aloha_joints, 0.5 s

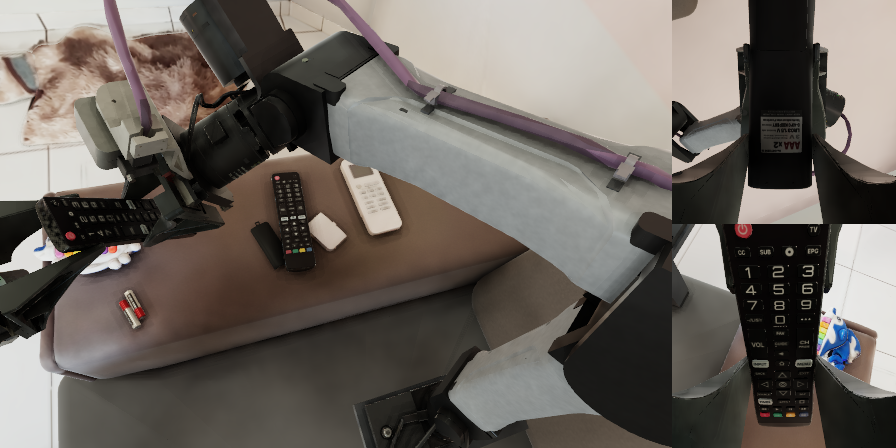R joints 30 94 75 -36 -61 -63, 265 78 211, -20 90 -40, 94 29 19, 45. L joints 16 70 42 -42 79 -99, 243 120 248, 34 -92 -19, 93 30 19, 46. Camera 55 1 586, 38 -26 -89, -29 -95 16
[0.281, 1.226, 0.725, -0.737, 1.371, -1.721, 0.52, 0.530, 1.649, 1.317, -0.632, -1.061, -1.105, 0.51]

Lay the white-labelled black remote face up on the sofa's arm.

[0.280, 1.224, 0.725, -0.737, 1.375, -1.728, 0.00, 0.530, 1.655, 1.340, -0.661, -1.061, -1.126, 0.00]
